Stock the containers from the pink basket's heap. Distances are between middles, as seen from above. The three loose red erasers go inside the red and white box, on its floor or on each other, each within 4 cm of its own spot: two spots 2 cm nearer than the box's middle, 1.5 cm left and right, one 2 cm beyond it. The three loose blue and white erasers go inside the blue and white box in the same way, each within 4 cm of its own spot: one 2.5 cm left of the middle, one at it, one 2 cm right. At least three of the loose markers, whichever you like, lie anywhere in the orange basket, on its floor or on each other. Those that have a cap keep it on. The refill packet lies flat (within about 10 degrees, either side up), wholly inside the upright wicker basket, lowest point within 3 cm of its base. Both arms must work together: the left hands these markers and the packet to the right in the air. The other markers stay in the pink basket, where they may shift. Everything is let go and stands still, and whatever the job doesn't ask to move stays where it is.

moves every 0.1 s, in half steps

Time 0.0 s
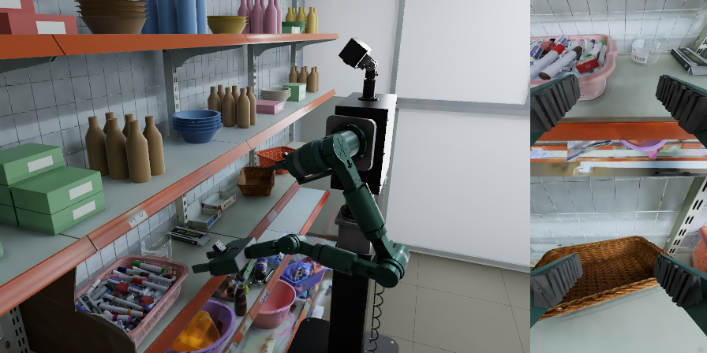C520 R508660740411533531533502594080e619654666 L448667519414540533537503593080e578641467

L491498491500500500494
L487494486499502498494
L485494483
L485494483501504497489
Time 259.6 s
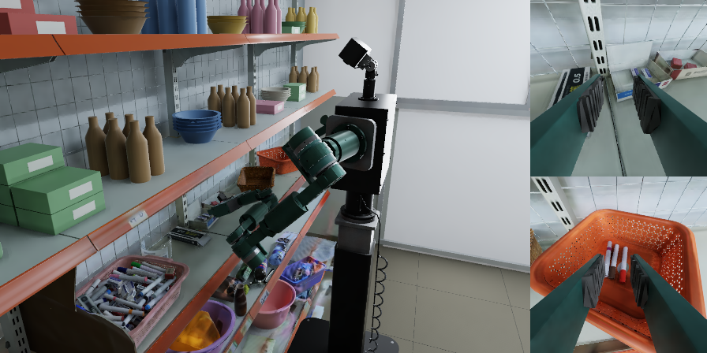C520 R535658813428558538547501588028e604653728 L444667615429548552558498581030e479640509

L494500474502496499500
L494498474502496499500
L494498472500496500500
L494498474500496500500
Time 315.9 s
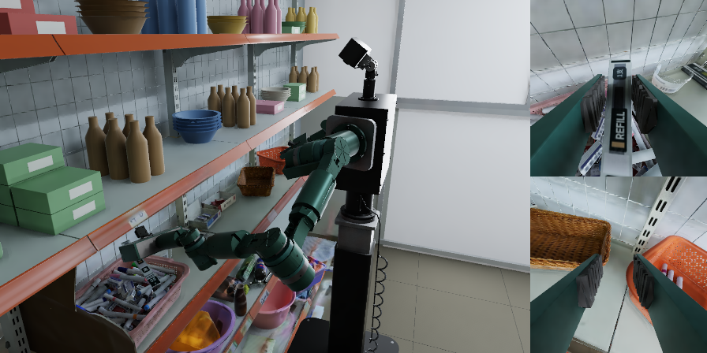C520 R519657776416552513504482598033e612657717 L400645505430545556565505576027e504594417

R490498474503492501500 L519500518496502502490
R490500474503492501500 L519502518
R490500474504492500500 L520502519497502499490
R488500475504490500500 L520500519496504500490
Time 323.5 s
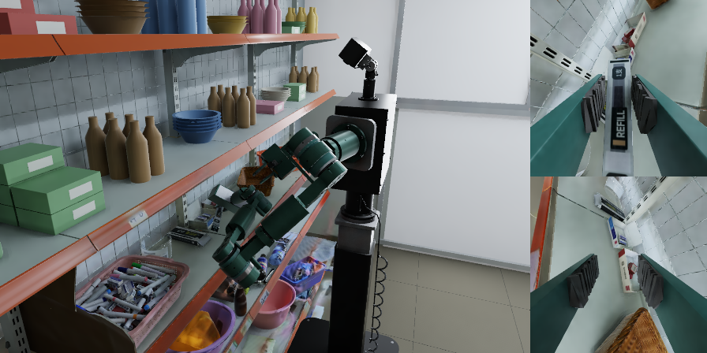C520 R488653671425551459434439544042e597660696 L456655600461552576584554506026e474633475

R496498473504496500500 L513502523497506504490
R499498474 L514502525499506503490e506514526
R499498474504498498500 L514502525497504504490e508516527
R498500472504496498500e486498504 L515502524496504502490
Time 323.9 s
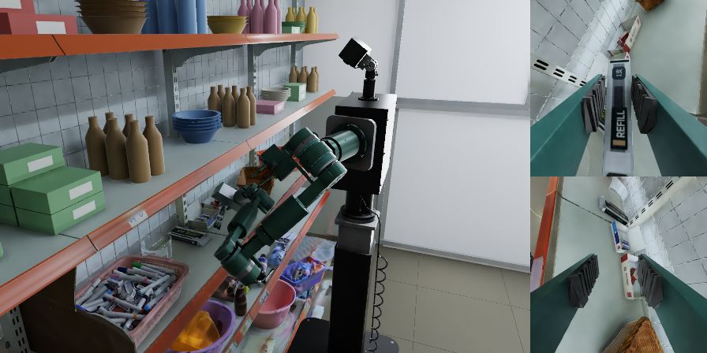C520 R488653665426553459433438541042e595659694 L459656605463553576583555502026e474635481

R496498473504496500500e490498507 L513502523499506503490
R498500477 L513502523499506503490
R499498474504498500500 L514502525497504504490
R500498471505498497500 L514502525497504504490e506512528
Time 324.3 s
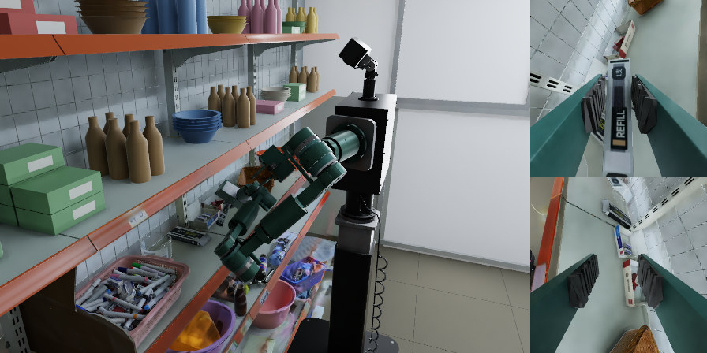C520 R487653660427555459432437537042e593659693 L462657610465553577582557498026e474636486

R499498474504498498500e485498505 L514502525497506504490
R499498474504498500500e488498512 L514502525499506503490
R499500474506496499505 L513502523499506503490
R498498472504496498505 L514502525497504504490
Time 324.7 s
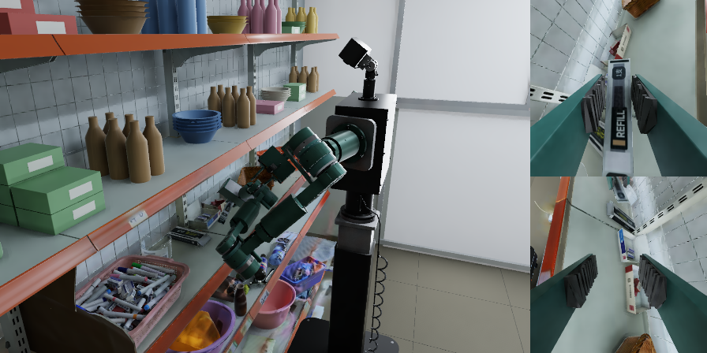C520 R487653654428557460431436534046e590658693 L464657615466554577581559494026e474637491

R499498474504498498500 L514502525497504504490
R501500473504498500500e484496508 L515502524497506504490
R501500473504498500500e482496517 L513502523497506504490
R498498481 L514502525499506503490e508508523
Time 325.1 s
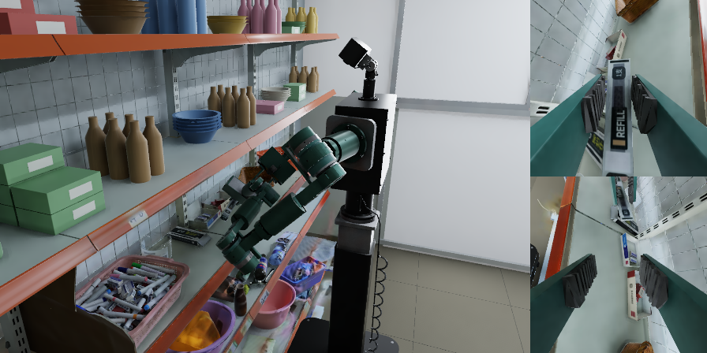C520 R487653648429559460430436531047e587658693 L467658621468554578579561489026e474637497

R499498483504498498500 L514502525499504503490e511510524
R500500485 L515502524497504504490
R500498485e482496522 L514502525498506505490
R500498485502500499500e478494533 L513502523499506503490
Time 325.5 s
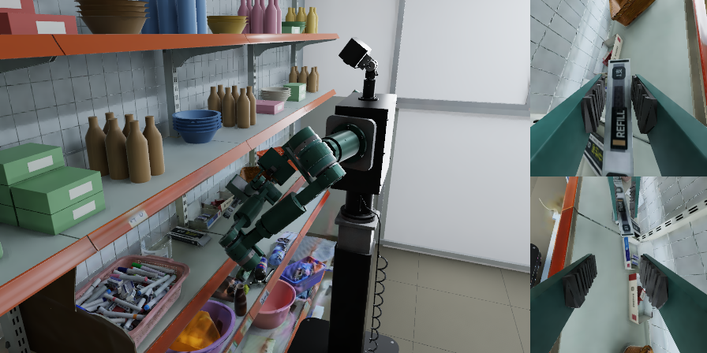C520 R487653645430560461429437530047e584657694 L470659625469555578577563486026e475638502

R499500494 L508502512
L506500513499502503490
L509500515499504503490
Re487496533 L510500517499504503490
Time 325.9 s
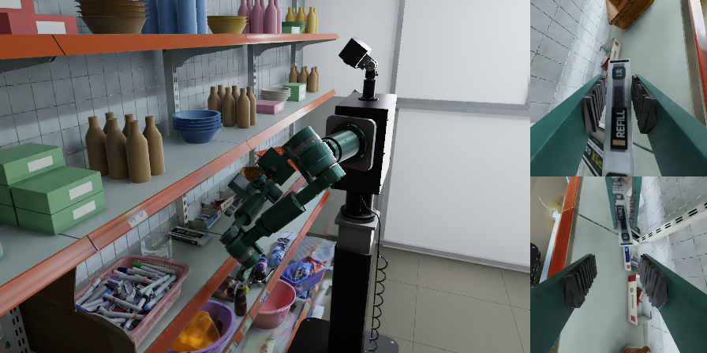C520 R487653644430561461428437529047e582657696 L472659629471555578575564484026e475637505

Re483494539 L508502516
L509500514499504503490
L508500512
L506500513499502503490
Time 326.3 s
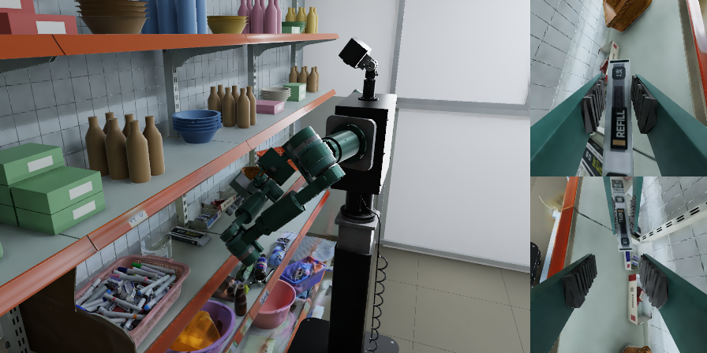C520 R487653644431561462428436529047e580656700 L473659631471555578574565482026e475637508

Re485492538 L507500510
Re484492541 L506500508498502501490
L503500507
L503500505
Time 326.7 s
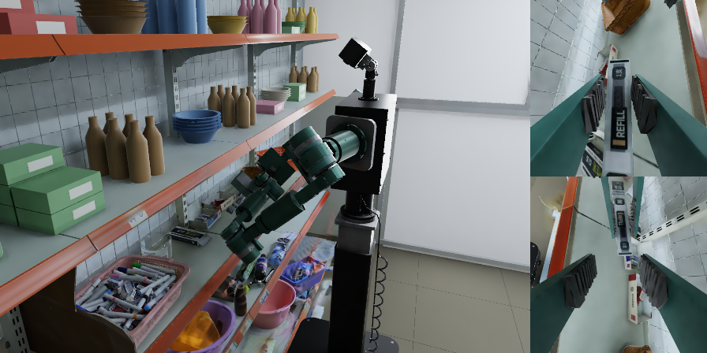C520 R487653645430561462428436529047e579655704 L475659633472555578574565480026e475637510

L503502505501502502490
Re486492531 L503502507
Re485490534 L505502506498502501490
L505500506
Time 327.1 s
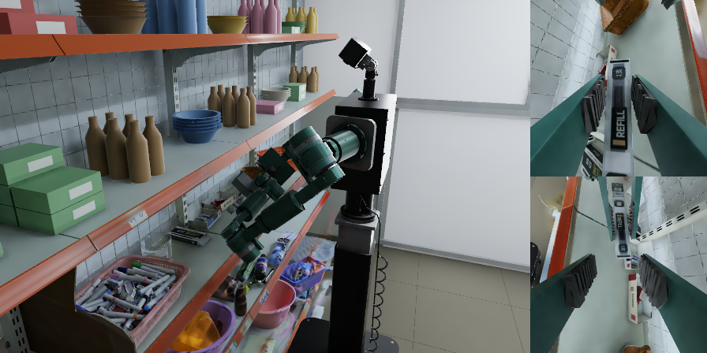C520 R487653645430561462429436529047e577654707 L475659635472556578573565479026e475637511

L503500507501502502490
L504500509
Re488492526 L503500507498502501490
Re486490526 L505500506
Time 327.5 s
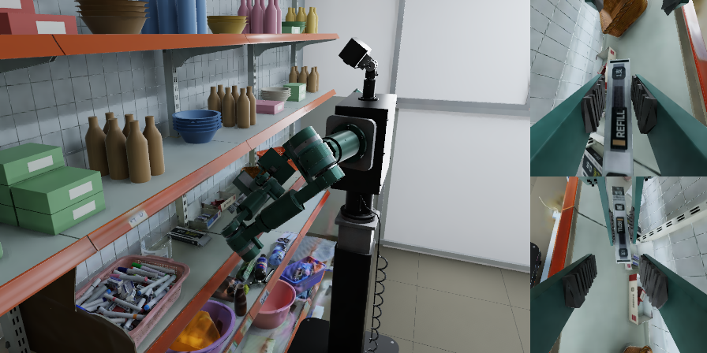C520 R487653644430561462428436529047e576654709 L476659636473556579572566478026e475636512

L503500507e507506506
L503500505501502502490
hold
hold
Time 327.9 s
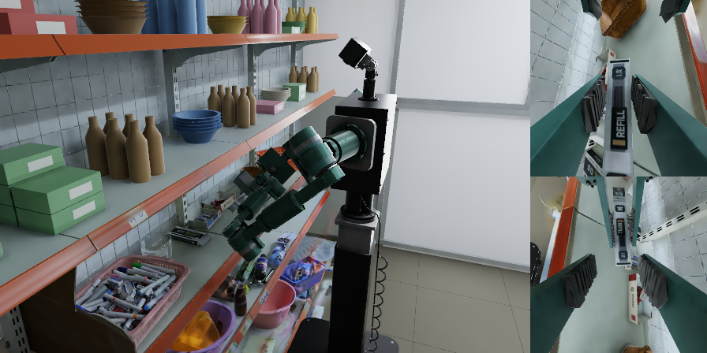C520 R487653644430561462428436529047e576653710 L477659637473555579571566478026e476637513

hold
hold
hold
hold
R493506499502498499500
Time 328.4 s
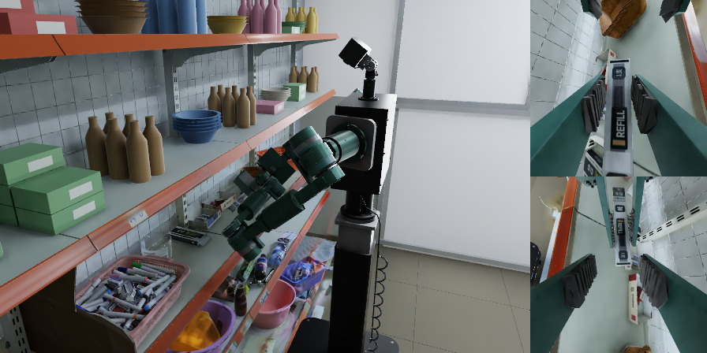C520 R487653644431561461428436529047e575653711 L477659637473555579571567477026e476637513

R484512499
R482512500500496500500
R487512500e490492520
R487510501
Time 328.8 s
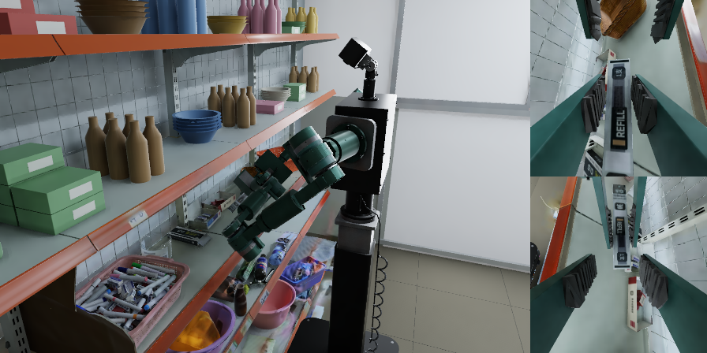C520 R484655644431561460428436527047e574652713 L477659637473555579571567477026e476637513

R487508501502498499500
R489508501
R491508500500498500500
R493506499
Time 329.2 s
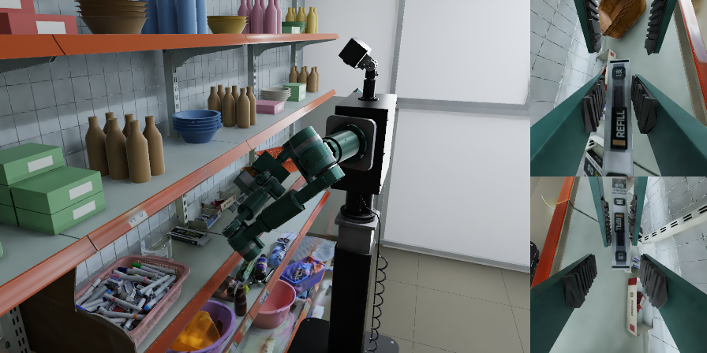C520 R481657644432561459427436526047e573651714 L477659637473555579571567477026e476637513

R491506500502498499500e488490517
R491506500e486488518
R492504502
R496504500
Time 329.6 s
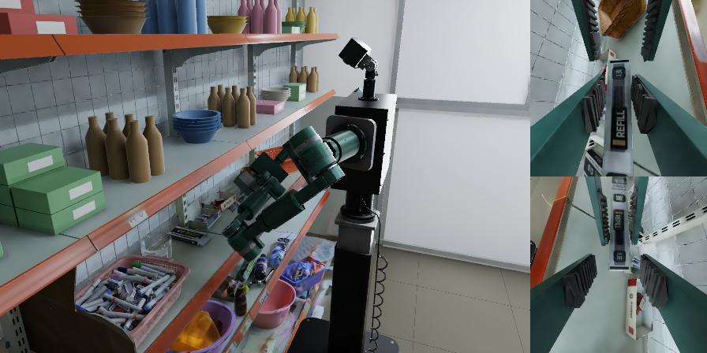C520 R480658644433562459427436524047e571650716 L477659637473555579571567477026e476637513

R496504500
R496504500500498500500
R496504500
R494504501
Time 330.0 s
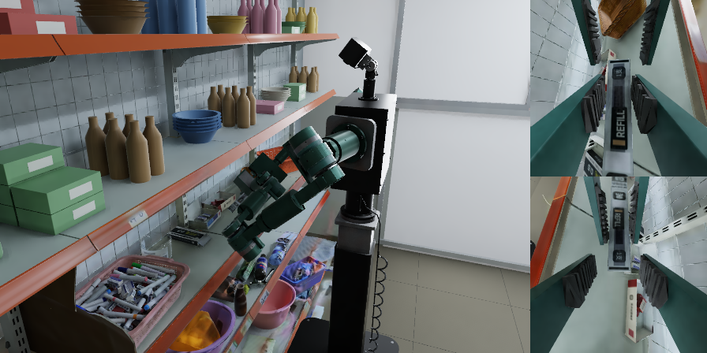C520 R479659644433562458427437524047e571649717 L477659637473555579571567477026e476637513

R494506501e491492513
R494506501500498500500e489490514
R492504502
R494504501502498499500
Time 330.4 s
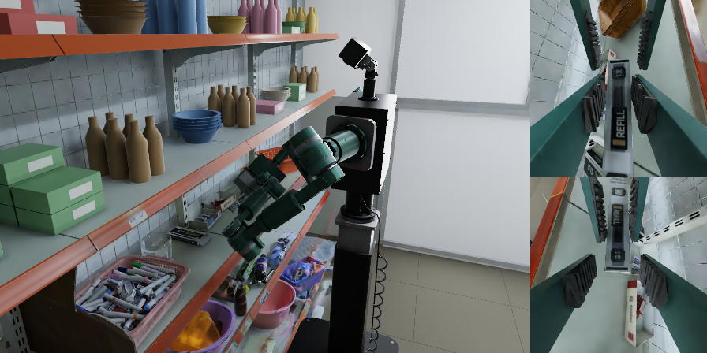C520 R477660644434562458426437523047e569648719 L477659637473555579571567477026e476637513

R497502499502498499460
R500502500500500500460
R500502500500500500462
R500500500500500500474
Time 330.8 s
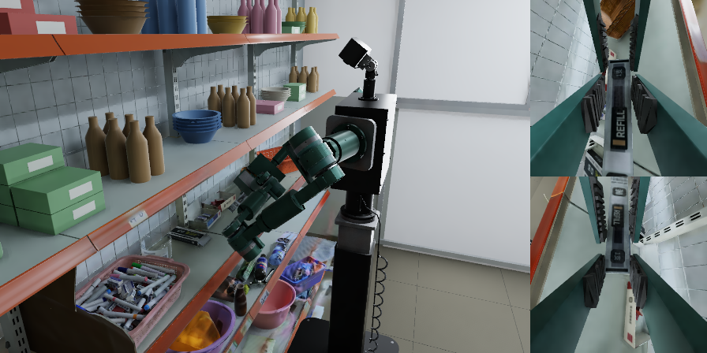C520 R477660643434562458426437523027e569648719 L476659637473555579571567478026e476637513

R500500500500500500474
R500500500500500500474
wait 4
L500500500500500500521
L500500500500500500521
L500500500500500500516
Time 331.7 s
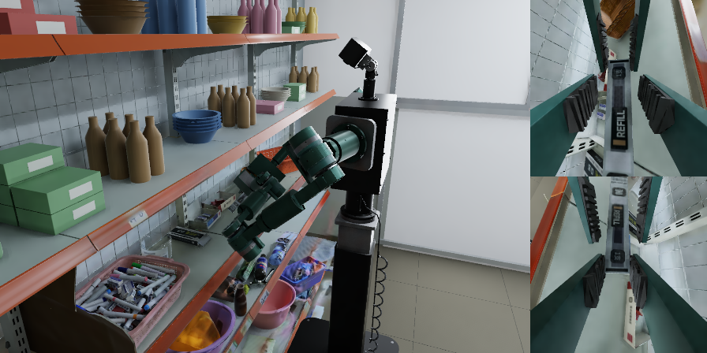C520 R477660643434562458426437522026e569648719 L476659637473555579571567477044e476637513

L500500500500500500505
hold
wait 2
R503500512 L503494492
R507500523 L505488482
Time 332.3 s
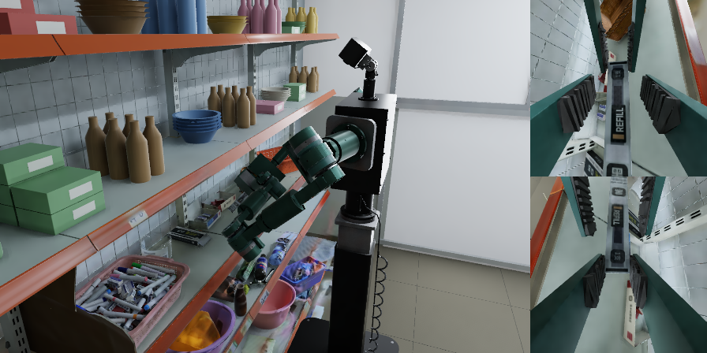C520 R477660645434562458426436522026e569648720 L478658637474555579571567477047e475637513

R508500527 L506486480
R506500528 L499490478499498498500
R506502526 L493494477
R506502526 L493494477501496497500
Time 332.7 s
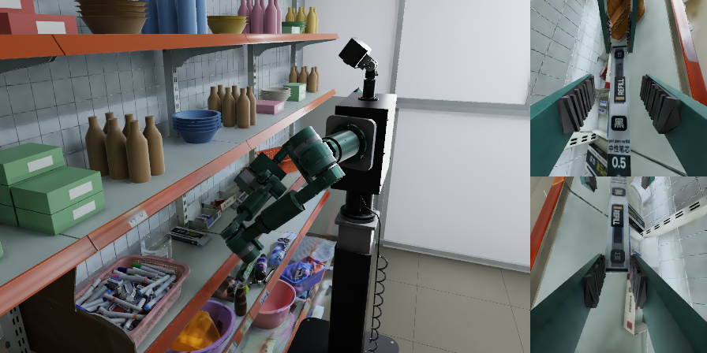C520 R479661651434562458426437522026e572648725 L478656632474555579572566478047e475637509

R505500529501500502490 L493494477
R504500527 L494496478500496500500
R503500525499498503490 L488498479501494497500
R504500527 L485500478502492495500
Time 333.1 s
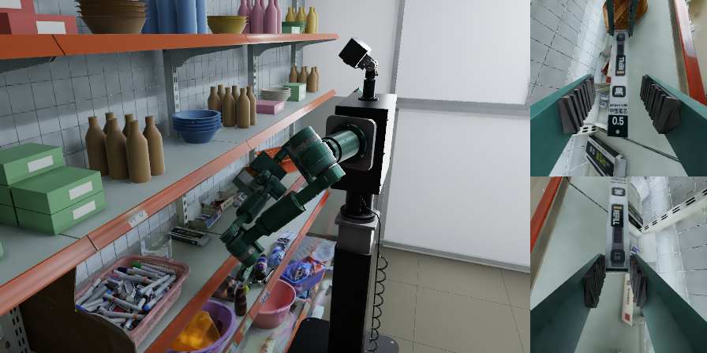C520 R480660657433561457427435522026e575647730 L476655627472555579574565481047e475638506

R503502530501500502490 L483502477501492497500
R502500528 L483502477501494497500
R502500528501500502490 L485502476501494497500e513512476
R502500528500498504490 L485502476501492497500e516514477
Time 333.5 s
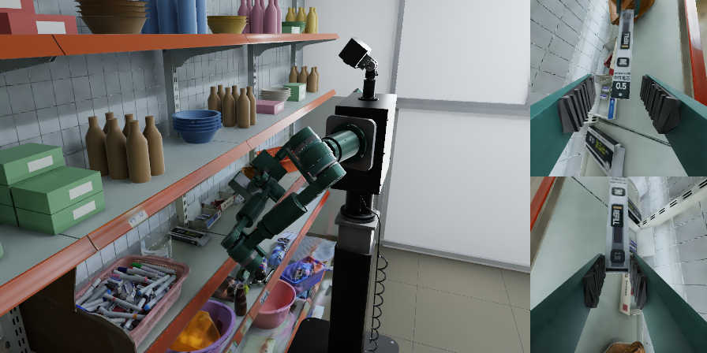C520 R480660663432560457428434521026e578646735 L472655622469555578576563486047e476639501

R502500528 L485502476502492495500
R501500522 L488502484
R503500521501500502490 L487502482501496497500
R503500525e521500512 L485500478501494497500
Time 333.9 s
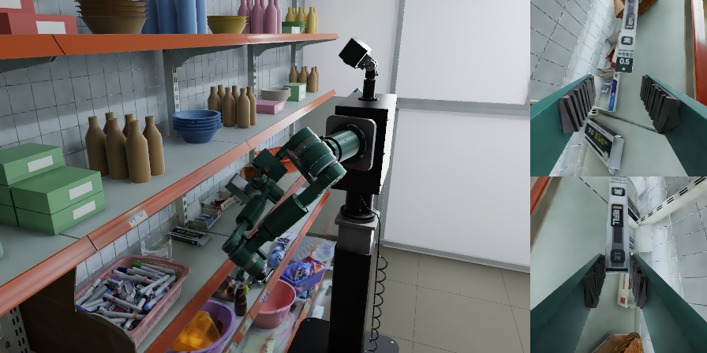C520 R480660668432559457429433521026e582645740 L469655618467555577578562490047e477640497

R502502528499500503490e522500514 L483500477501492497500
R504502527500500504490 L483502477501492497500e515512480
R503500530 L485502478503494496500e517512479
R502500528501498502490 L485502476503494496500
